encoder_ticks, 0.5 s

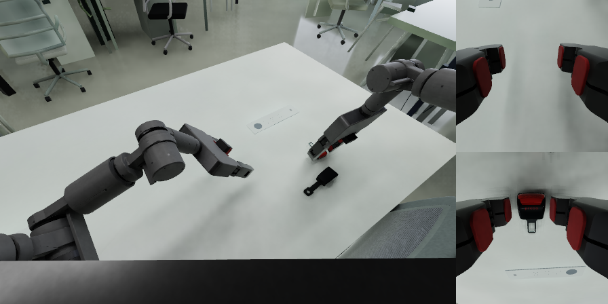R joints -2 76 -27 -36 -67 -59 -8, 720 -411 28, 21 10 -97, -44 90 0, 79. L joints -118 -103 149 -88 -6 77 -13, 636 -43 82, 42 -44 -79, -80 -60 -9, 106. Torso joints 582. Base. Head 0 52. Camera 139 -2 764, 62 -1 -79, -1 -100 0
2025,2914,1741,1643,1289,1374,1953,79,709,875,3748,1042,1977,2928,1899,106,582,0,0,2048,2048,2639

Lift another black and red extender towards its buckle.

2018,2920,1743,1655,1289,1377,1948,60,709,875,3748,1042,1977,2928,1899,106,582,0,0,2048,2048,2639
